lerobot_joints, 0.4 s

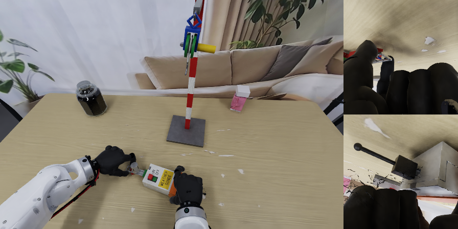R joints -107 -79 49 -100 -107 38 16, 353 -52 30, 35 31 -89, -91 33 -24, 80, tips -22 -88 213, -4 -197 208, -4 -128 129, 4 -129 100, 23 -132 101. L joints 86 -56 -69 -79 63 -33 0, 421 163 23, -22 -56 -80, 94 -35 -1, 21, tips -11 146 193, -1 166 184, -21 139 96, -6 135 87, 10 128 81. Camera 161 -12 621, 68 1 -74, 0 -100 -1
{"right_j1.pos": -106.8, "right_j2.pos": -79.4, "right_j3.pos": 49.4, "right_j4.pos": -100.0, "right_j5.pos": -106.6, "right_j6.pos": 37.8, "right_j7.pos": 16.4, "right_grip.pos": 82, "right_thumb_x.pos": -22.3, "right_thumb_y.pos": -87.5, "right_thumb_z.pos": 212.7, "right_index_x.pos": -4.5, "right_index_y.pos": -196.8, "right_index_z.pos": 207.9, "right_middle_x.pos": -4.1, "right_middle_y.pos": -128.2, "right_middle_z.pos": 128.6, "right_ring_x.pos": 4.4, "right_ring_y.pos": -128.6, "right_ring_z.pos": 100.2, "right_little_x.pos": 23.4, "right_little_y.pos": -131.8, "right_little_z.pos": 101.2, "left_j1.pos": 86.2, "left_j2.pos": -56.0, "left_j3.pos": -69.2, "left_j4.pos": -78.9, "left_j5.pos": 63.1, "left_j6.pos": -33.2, "left_j7.pos": 0.3, "left_grip.pos": 22, "left_thumb_x.pos": -11.2, "left_thumb_y.pos": 145.9, "left_thumb_z.pos": 192.7, "left_index_x.pos": -1.4, "left_index_y.pos": 165.9, "left_index_z.pos": 184.1, "left_middle_x.pos": -20.7, "left_middle_y.pos": 138.6, "left_middle_z.pos": 96.1, "left_ring_x.pos": -5.9, "left_ring_y.pos": 135.0, "left_ring_z.pos": 86.9, "left_little_x.pos": 10.5, "left_little_y.pos": 127.7, "left_little_z.pos": 80.7}

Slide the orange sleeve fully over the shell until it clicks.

{"right_j1.pos": -106.7, "right_j2.pos": -79.5, "right_j3.pos": 49.3, "right_j4.pos": -99.8, "right_j5.pos": -106.5, "right_j6.pos": 37.6, "right_j7.pos": 16.6, "right_grip.pos": 38, "right_thumb_x.pos": -22.3, "right_thumb_y.pos": -87.5, "right_thumb_z.pos": 212.7, "right_index_x.pos": -5.2, "right_index_y.pos": -197.7, "right_index_z.pos": 208.0, "right_middle_x.pos": -4.1, "right_middle_y.pos": -128.2, "right_middle_z.pos": 128.6, "right_ring_x.pos": 4.4, "right_ring_y.pos": -128.6, "right_ring_z.pos": 100.2, "right_little_x.pos": 23.4, "right_little_y.pos": -131.8, "right_little_z.pos": 101.2, "left_j1.pos": 86.2, "left_j2.pos": -54.7, "left_j3.pos": -70.2, "left_j4.pos": -79.4, "left_j5.pos": 61.5, "left_j6.pos": -33.9, "left_j7.pos": -0.7, "left_grip.pos": 36, "left_thumb_x.pos": -16.1, "left_thumb_y.pos": 140.8, "left_thumb_z.pos": 195.3, "left_index_x.pos": -4.2, "left_index_y.pos": 171.9, "left_index_z.pos": 187.7, "left_middle_x.pos": -20.7, "left_middle_y.pos": 138.6, "left_middle_z.pos": 96.1, "left_ring_x.pos": -5.9, "left_ring_y.pos": 135.0, "left_ring_z.pos": 86.8, "left_little_x.pos": 10.4, "left_little_y.pos": 127.8, "left_little_z.pos": 80.7}
